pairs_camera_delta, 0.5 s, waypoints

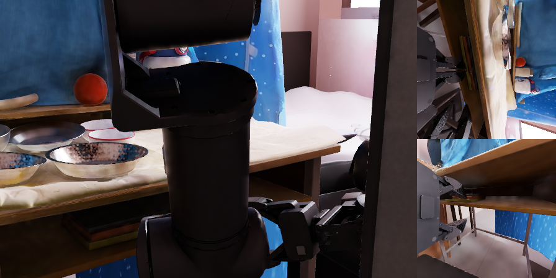R 37 169 914, -82 15 55, 23 97 8, 62. L -83 147 857, -31 10 95, 95 -7 32, 0. Camera 363, 0 -97 -23

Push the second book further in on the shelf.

R: position x=-6 y=+1 z=-2 rotation rx=+0.3 ry=-0.1 rz=+0.4 grip=-1 | L: position x=-5 y=+0 z=+1 rotation rx=+0.3 ry=-1.0 rz=+0.2
